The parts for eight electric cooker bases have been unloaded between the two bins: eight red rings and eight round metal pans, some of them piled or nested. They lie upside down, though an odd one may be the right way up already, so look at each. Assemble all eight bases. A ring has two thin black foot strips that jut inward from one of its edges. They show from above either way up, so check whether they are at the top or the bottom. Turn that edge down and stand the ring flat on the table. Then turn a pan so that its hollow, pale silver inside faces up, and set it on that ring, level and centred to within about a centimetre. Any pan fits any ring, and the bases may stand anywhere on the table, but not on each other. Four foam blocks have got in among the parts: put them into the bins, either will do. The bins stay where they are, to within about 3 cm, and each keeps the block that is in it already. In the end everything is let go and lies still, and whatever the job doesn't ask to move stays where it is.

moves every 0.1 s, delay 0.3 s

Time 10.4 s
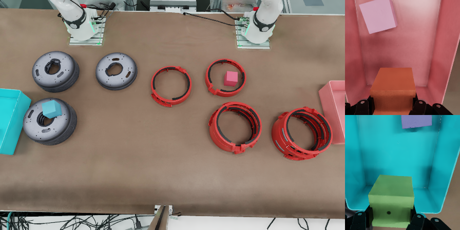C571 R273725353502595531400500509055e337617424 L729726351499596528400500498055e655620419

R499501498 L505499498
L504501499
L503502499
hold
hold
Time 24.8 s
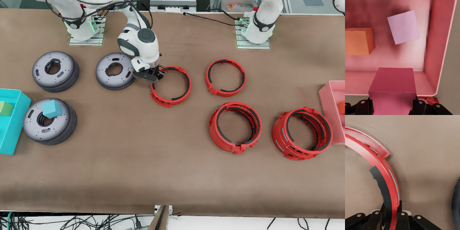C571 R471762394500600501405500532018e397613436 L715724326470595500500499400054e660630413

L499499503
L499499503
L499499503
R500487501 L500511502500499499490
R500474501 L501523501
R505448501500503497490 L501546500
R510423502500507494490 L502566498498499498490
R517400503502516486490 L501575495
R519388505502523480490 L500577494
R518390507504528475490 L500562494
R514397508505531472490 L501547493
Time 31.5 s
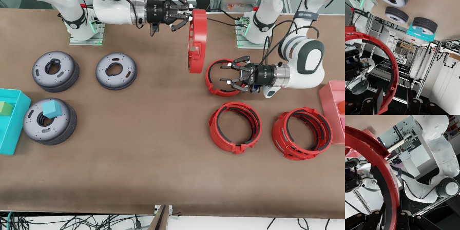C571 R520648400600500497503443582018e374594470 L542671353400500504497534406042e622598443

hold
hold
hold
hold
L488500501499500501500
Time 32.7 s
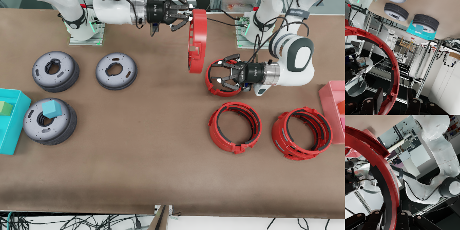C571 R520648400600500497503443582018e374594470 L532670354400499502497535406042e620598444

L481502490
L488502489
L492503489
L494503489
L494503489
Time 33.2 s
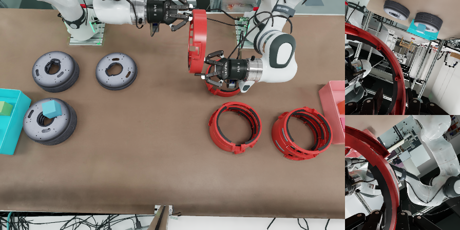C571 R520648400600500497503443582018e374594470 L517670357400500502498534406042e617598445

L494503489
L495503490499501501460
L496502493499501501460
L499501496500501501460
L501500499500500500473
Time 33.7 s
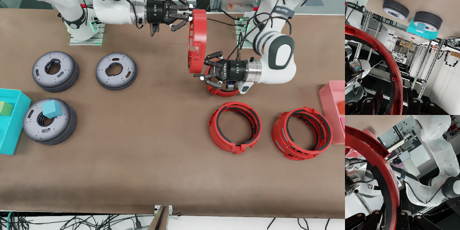C571 R520648400600500497503443582018e374594470 L516670356400499502497533406042e616599443

L503499500500500499487
R501499502 L504500501500500499490
R501499502500500500530 L504500501500500499490
R501499502500500500530 L504500501500500499490
R501499502500500500530 L504500501
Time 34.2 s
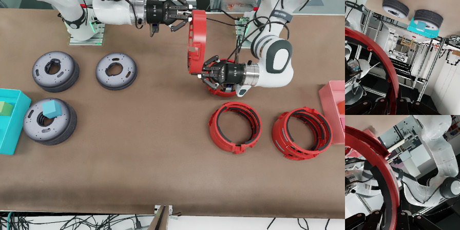C571 R520648399600500496503443582018e374594470 L515671354400498503496532405010e616600440

R501500502500500500522 L503499502
R489502501500500500508 L512499505
R478503501 L523500507
R457506502499500502500 L548504507497502494491
R439508502498500504500 L568507510495502489491
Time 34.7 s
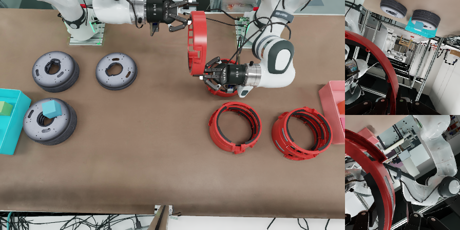C571 R520647399600499497502443582048e374594471 L516671353400498502498532405010e617600440

R421519506491499513466 L585513513490503480491
R410529511485498522466 L591516517486503474491
R408538514480496530466 L590520521484505469491
R411543515477495534482 L587524522482506467491
R414549514476493536500 L583530522482508466491
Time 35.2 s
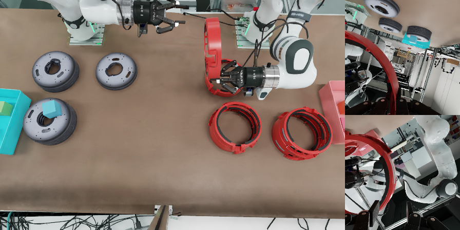C571 R506650399600504496505449586039e368594479 L537677352401514504499525403010e620598444

R416554513476491536500 L581534522483510467491
R417560511477488536500 L579538521484511468491
R418564509478487536500 L578540520485512469491
R420566509480485536500 L576543520487514469491
R422567510481483535500 L575544520488515469491
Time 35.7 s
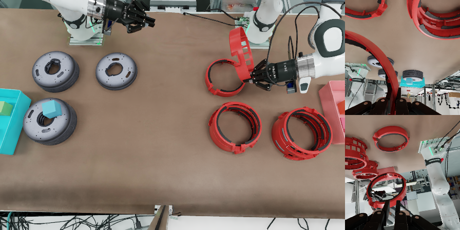C571 R476666403590543499509484598013e357596498 L572689356418557505496504400010e623595457

R425568511482480535500 L573547520489517468491
R426570511483477536500 L571549521490518467491
R430570510485474537500 L567551521491520466491
R433569509486473537500 L562553521493521465491
R438568507489471536500 L553556520495520467491
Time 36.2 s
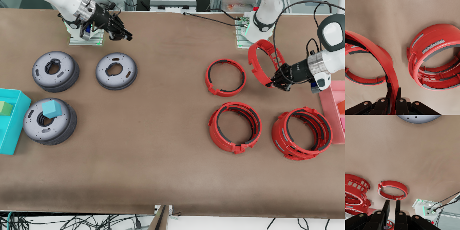C571 R449691407563577500488510599013e356600508 L604707359451587505477493403009e623594461

R443568505491471536500 L546561518497518470491
R451570501494473533500 L530557514499512480491
R459573499497475530500 L516552511501507489491
R474565497500481521500 L506536507502504496491
R486556497502487512500 L502521505502502498491
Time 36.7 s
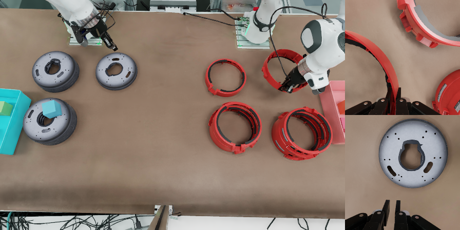C571 R426716411523597500451511586013e363600509 L628727364495600503453500412009e623594460

R496537496503492506500 L500510504
R500522495502495503500 L500503504
R501511495501496502500 L500501504
R502504494500496502500 L500501504
R502502494500496502500 L500501504
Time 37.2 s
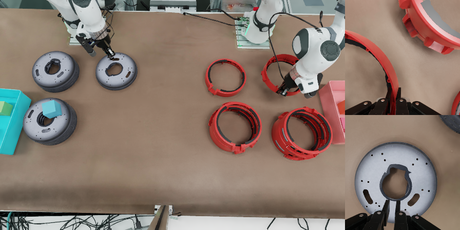C571 R416735412502600501436501577013e371596497 L630738365501600503449503414009e624595453

R502502494500496502500 L499501504
R503502495 L500501504
R503503497 L500501504
R502503499 L500501504
R501503500 L500501503
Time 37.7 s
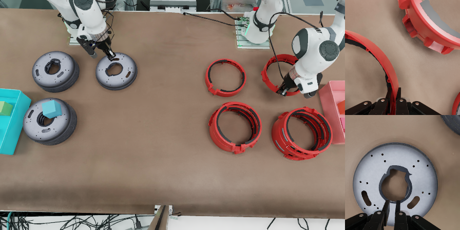C571 R416736412500600500434500575013e372596494 L630738365502600503448504414009e624595453

L500500502
hold
hold
hold
R499498500
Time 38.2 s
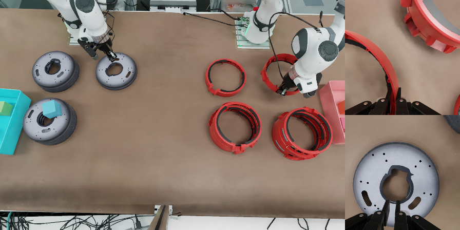C571 R417738411500600502433499574013e373595491 L630738366502600504448504414009e624595453

R499498500
R499498500
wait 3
R499499500499493500500 L502511498
R499500500499486500500 L504522496
R499502500499471500500 L505543495501500499491
R500505501500460500500 L505561493
R500508502501451499500 L502565494
R500511503502446499500 L500561494
R500515504502444499500 L500547494
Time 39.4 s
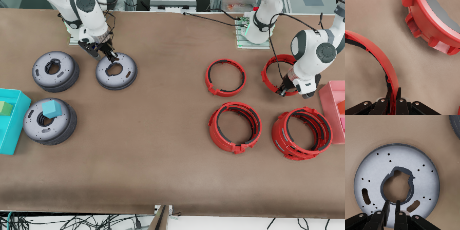C571 R417737410499600500422499562013e372595490 L631742366504600505448506415009e625596449

R501517505502443499500 L500534491
R501519506503443499500 L500520491
R501519506503442500500 L500512494500499500491
R501519505503442500500 L500507495
R501520505502442500500 L500505494
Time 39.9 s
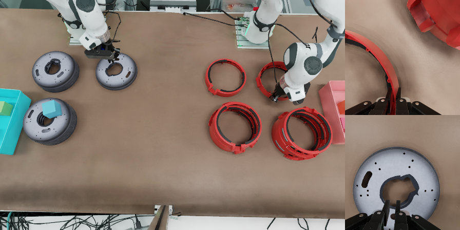C571 R417739409499600499400498498013e370594486 L632760367503600506448507415009e629602434

R501520505502442500500 L499505494
R500520505502442500500 L499505495
R500520505502442500500 L499505495
R500520505502442500500 L500505495
R500520505502442500500 L500505495
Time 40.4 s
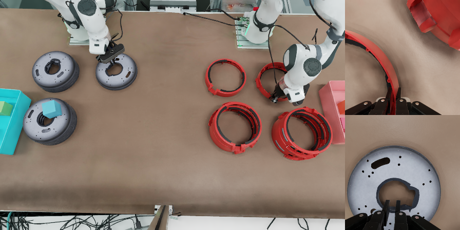C571 R417743410498600498428497431013e369593479 L632761367503600507449507414009e630603432

R500519505502442500500 L499505496
R499519505502443500500 L499504497
R499519505502443501500 L499502499
R499523505502452501500
R499527505502460501500
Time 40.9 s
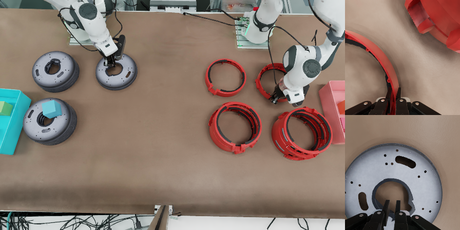C571 R417747410499600497495497400013e370594472 L632762366504600507449508414009e630604431

R500535504502474500500
R500541504502485500500
R499541504502493500500
R499538504503497500500
R500528503
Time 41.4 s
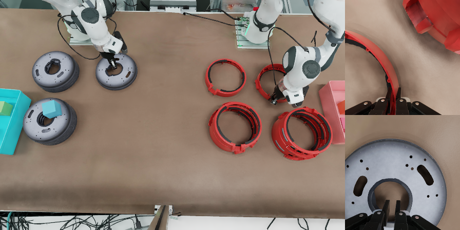C571 R417753410500600497546497411013e372595464 L632762366503600507449507414009e630604430

R501518502
R501510501
R501506502
R500505502
R499505503
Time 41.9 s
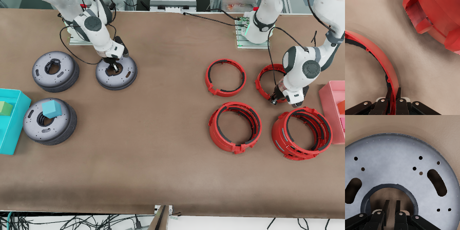C571 R417762411500600498550498414013e377598452 L632762366503600507449507414009e630604430

R499505503501501501540
R499504503501501500540
R500504502500501500540 L501499501500500500527
R501502500500500500540 L501498501500500500527
R500501500500500500540 L501499501500500500527
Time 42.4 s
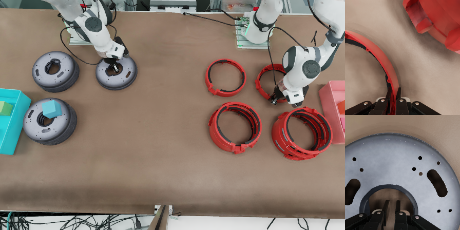C571 R417763411500600499550499413020e378598452 L632762366503600507449507414009e630604430

R500501500500500500540 L501499501500500500517
R500491500500500500540 L500488500500500500506
R500481500500500500540 L500477499
R505462499500502498540 L498459498500501501500
R509442497500504496540 L495444499501501503500
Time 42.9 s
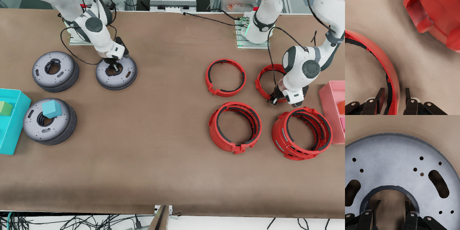C571 R417764411500600499550499413040e378598452 L632762366503600507449507414036e629604431

R524425490500511488540 L483427498502505509500
R536415486499518480540 L473417498503508515500
R550418485501524473540 L462413496503512522500
R558425487503527469540 L455413493502514527500
R565434486507527467540 L448418490501515530500
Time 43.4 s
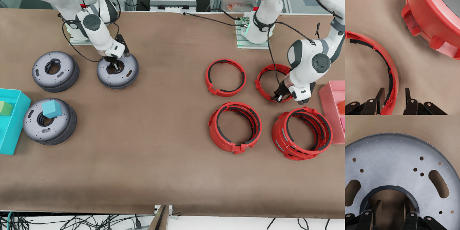C571 R422754409505600501540499408040e375596460 L630748364499600507448505415036e627599442

R571440484510527466540 L444422488501516532500
R578443480513526465540 L440426487500515532500
R583443477514525464540 L438428486499515532500
R587446474517523464540 L435429485497514532500
R590451471518522465540 L433429486496514532500
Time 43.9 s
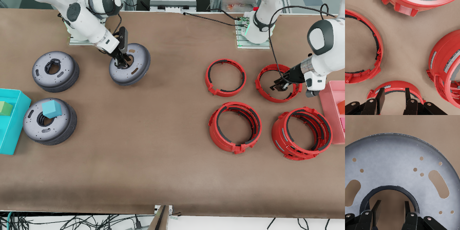C571 R444732402541591498500497400040e368593471 L613717364469594511437488423036e623594459

R592455468520520465540 L430430487494513532500
R593457466521519465540 L429430488493513532500
R591458465523518464540 L427432489492512533500
R589458464524517464540 L425433490491512535500
R584459465525515464540 L423437490490511536500
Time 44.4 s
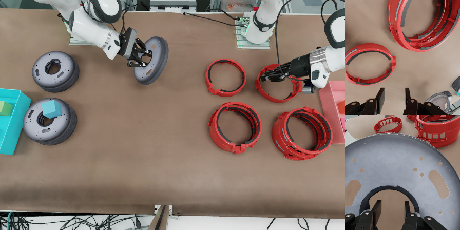C571 R473715395574567499472529408040e373595465 L590692362438577515436461434036e623594461

R579459466527513463540 L422441491489510538500
R571459467527511464540 L423453492489508534500
R564460467526509465540 L424464493490507530500
R553463470521507471540 L436481495493505521500
R544464474517505476540 L448492497496503514500
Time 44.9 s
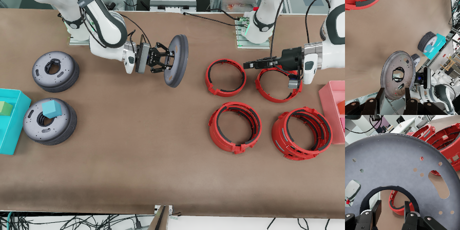C571 R503705387594533500476569432040e386601451 L563669361413547516452430446036e622594461

R530466480510504483540 L468498494497502509500
R519466484505504487540 L482498491498500506500
R511466487501504490540 L491497489498500505500
R507466489500504491540 L493497488498499505500
R505467490499504491540 L493496488498499505500
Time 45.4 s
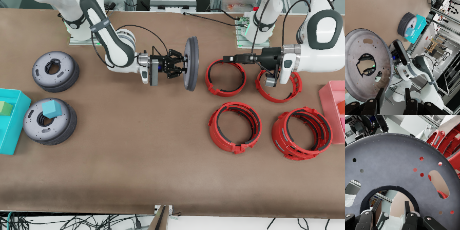C571 R518703381600510501492588453040e396610440 L544664363407531519464420452036e621594458

R505467490499504491540 L493497488498499505500
R503473492499503493540 L494498490498500503500
R500481495498502496540 L495499493
R498488499498501498540 L496498494
R498494502498501500540 L497497496
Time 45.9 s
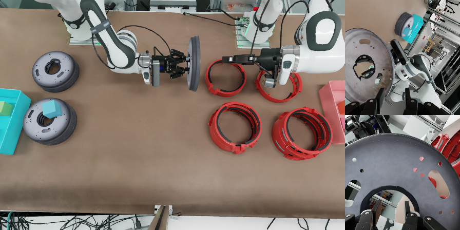C571 R520699379600504499496589455040e396610439 L543664362406528518467418453036e621595457

R498498504498500500540 L498497498
R498501505499500501540 L499498499
R497503504499500501540
R497503503500500501540
R498501501500500501540
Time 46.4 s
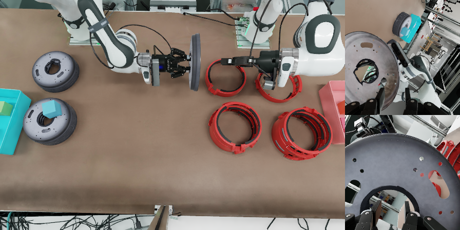C571 R521694377600500497499588453040e395610440 L541663360405527518468417454036e621595455

R499500500500500501540
R500499499500500500540
R500500499500500500540
R500501499500500501540
R500501499500500501540
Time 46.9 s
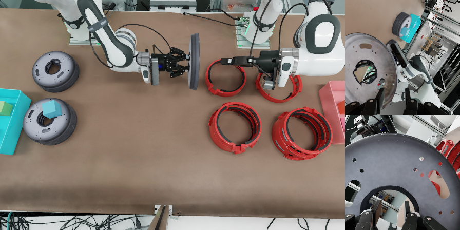C571 R520695378600501498498588453040e395609440 L541663360405527518468417454036e621595455

R500501499500500501540
R501501499500500500540
R501501500500500500540
R501501500500500500540 L490504504
R501501500500500500540 L480508506502499500500
R501501500500500500540 L463513510
R501501500500500500540 L449516512503498501500
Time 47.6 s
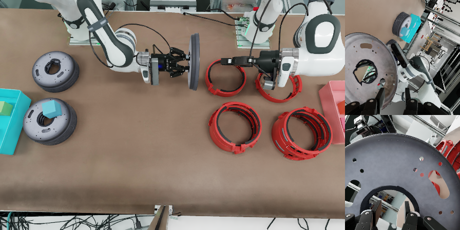C571 R520694378600501497498588453040e395609440 L541663360405527518468417454036e620595455

R501501500500500500540 L450516512
R501501500500500500540 L457514511
R501501500500500500540 L469510507
R501501500500500500540 L477508504
R501501499500500500540 L487505501
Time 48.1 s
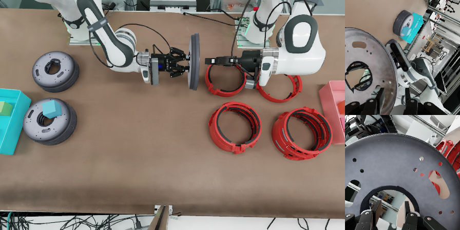C571 R520694378600501497498588453040e395609440 L526668363406528518467419452036e618595454

R500501499500500500540 L493502500
R500500499500500500540 L498500499
R500500499500500500540 L499499498
R501500500500500500540 L500499498
R501500500500500500540 L500499498
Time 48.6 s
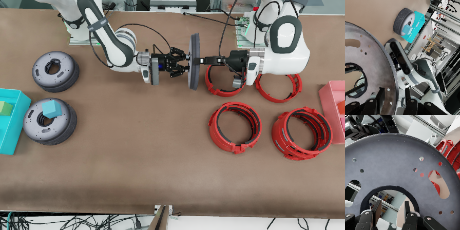C571 R520695378600501497498588453040e395609440 L519670365406528518467419451036e617596453

R501500500500500500540 L500500499499500502464
R501500499500500500540 L500500499499500501464
R500500499500500500540 L501501500499500501464
R500500499500500500540 L501501500499500501478
R500500499500500500540 L501500500499500501493
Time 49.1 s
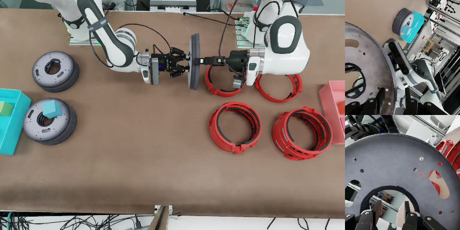C571 R520695378600501497498588453040e395609440 L519670365405527518468419451029e617596453

R501500500501500500540 L501501501
R501500500501500500473
R501500500501500500473
R501500500501500500473
hold
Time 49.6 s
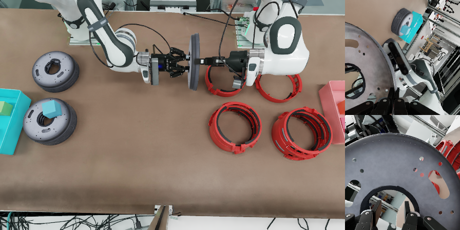C571 R520695378600501497497588453040e395609440 L518670365405526517469419451005e617596453

hold
R501500501501500500483
L500497500
R499503501 L498495500
R500500500500500500500 L500500500500500500496
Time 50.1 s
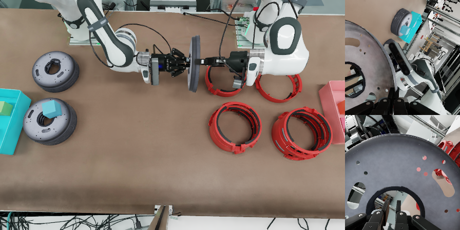C571 R520694378600501497498588453014e395609440 L519671365405526517469417453004e617596453

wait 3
R489500500 L512500500
R477500501 L523500500
R454500500500500503500 L545503501501501496496
R433499500500500505500 L563506504502502492496
R412496499501499513540 L576509507503503483496
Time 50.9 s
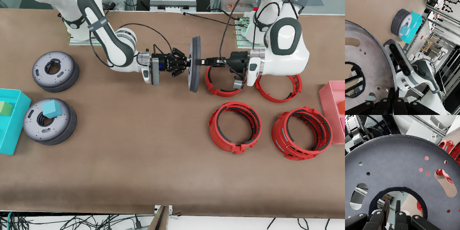C571 R520694378600501497498588453013e394609441 L520672364405526516469417453004e617596453

R400492499502498521540 L580511510505502477496
R395490497503498528540 L579512513507502471496
R395488497503499532540 L576514514507501467496
R396488496503500532540 L575517513507501465496
R398492496502500532534 L575519511506500465496
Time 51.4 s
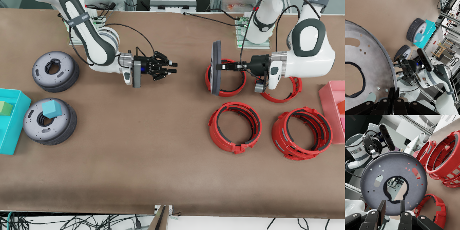C571 R501697374599511496488588455026e386604444 L540677363409538519458423452004e620595454

R399497494502500531522 L577524509506499464496
R400501492502501530509 L579528508505498464496
R400503490502501529500 L581533507503497462496
R401504489502501529500 L582536505502496461496
R401504488502501529500 L579539506500495459496
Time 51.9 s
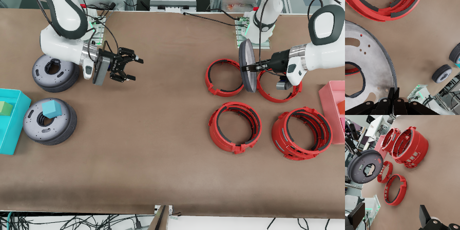C571 R461693367584553497450577459086e368594462 L572688367437574525427455449004e621594461

R402504488503501529500 L576542508499495459496
R403503487504500529500 L569545509497495459496
R403502485504500529500 L564547510496495459496
R403503483504501530500 L556551509495496462496
R402505482503501532500 L550555508495496466496
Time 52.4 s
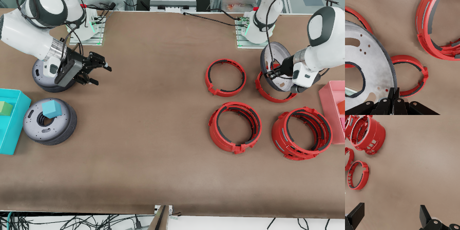C571 R425695360559581497424554463087e361593470 L602703368480595526416497445004e621594461

R402508481504501532500 L534550505496498477496
R402511479504501532500 L522545503498499486496
R402517477504501529500 L513529500499500493496
R402522474504501526500 L510514498499500495496
R408531476505501518500 L508504497499500496496
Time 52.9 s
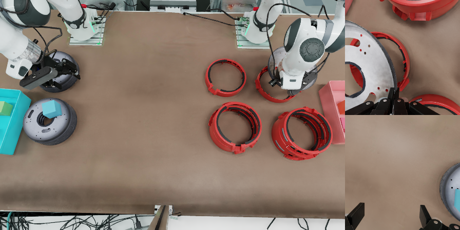C571 R389695354525597497409523466087e360593470 L619722371519596521425528440004e620594459

R414538476504501512500 L507498498499500496496
R435541481503499508500 L507497498499501496496
R454542486503497506500 L507497498499501496496
R473531492503496505500 L505498498
R485518495502495504500 L503498499
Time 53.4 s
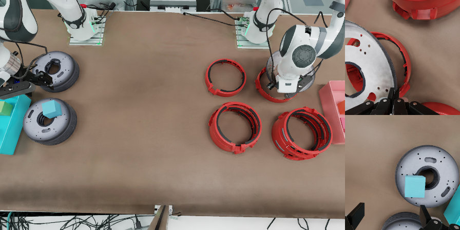C571 R359702347504600498404503471087e360594463 L621728372521595521426530440004e620595454

R489508496502495504500 L502498499
R489503497501495504500 L501498500
R489502498501495504500
R489503499502495504500
R490504500502496503500
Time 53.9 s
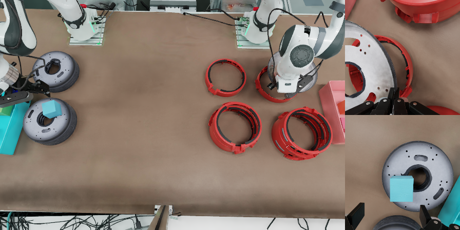C571 R352711344502600499404502472087e360596456 L622727371524595520426531440004e620595454

R492504500502498502500
R494503500
R497502500
hold
hold
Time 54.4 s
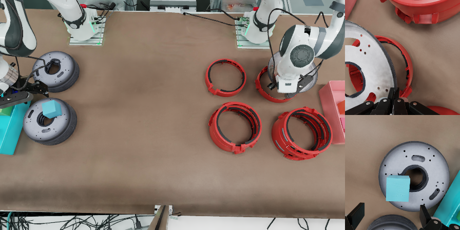C571 R350711344499600500405499468087e360596455 L622727371524595520426531440004e620595454

R501499501
R501499501
R501499501
R501499501
R501499501
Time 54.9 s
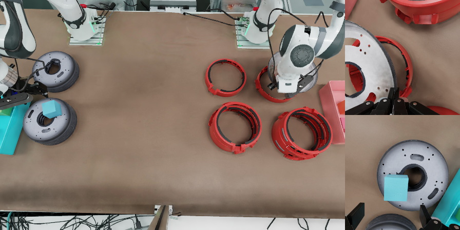C571 R349712343499600501405499468087e360596453 L622727371524595520426531440004e620595454

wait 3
R501511499499500500500 L498512500498500500496
R500522497 L496524499497500500496
R500544496 L496543500496500500496
R500563495498500500500 L494561501496500500496
R500567496 L494564501
R501563497 L493561501
R502549498 L494549499
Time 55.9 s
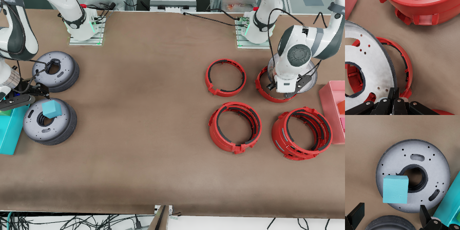C571 R349717343498600501405498468087e360597451 L623731371526595517427531440004e620596453

R503536497498501498500 L496538497
R504521499498501497500 L498525498501499502496
R505511502499501496500 L500516498
R505505502499501496500 L499510497
R504503502499501497500 L499508496
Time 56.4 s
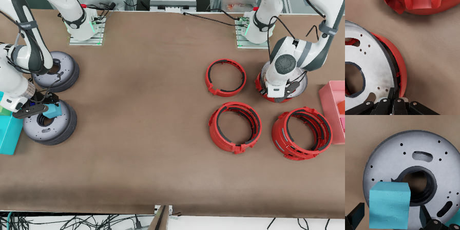C571 R348737343496600501406496467087e361601440 L622747373526595517426531440004e623599442

R504502502499501497500 L498508495
R505502502499501497500 L498508496
R504502502499501497460 L498508496
R504502502499501497460 L498508496
R503502502499501497460 L498508496500499501521
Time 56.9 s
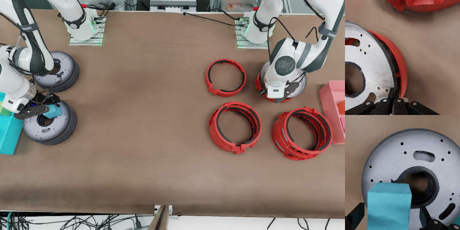C571 R348738343496600502406497467087e361602439 L622748373526595518427531440004e623599440

R502502501499501498460 L498507497500500500521
R501501501499501499460 L498506498500500500521
R501501501499501500460 L497504498500500500511
R502490501499500500460 L494491497
R501478501 L493478496
